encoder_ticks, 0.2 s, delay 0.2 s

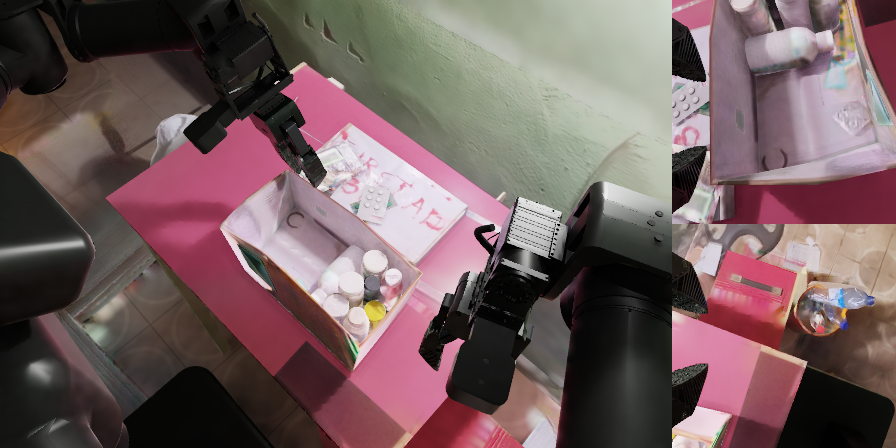R joints -119 -52 123 -81 -20 -89 92, 372 -315 217, -18 -8 -98, -38 93 -1, 44. L joints -78 43 -73 -89 -19 -50 -68, 474 76 144, 12 -35 -93, 12 93 -34, 56. Camera 150 -336 876, 34 37 -86, 72 -70 -1
691,1456,3452,1130,1822,1033,3096,44,1158,2536,1223,1033,1828,1480,1270,56

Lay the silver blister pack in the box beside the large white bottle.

691,1456,3452,1130,1822,1033,3096,45,1065,2340,1154,1366,1626,1264,1305,55
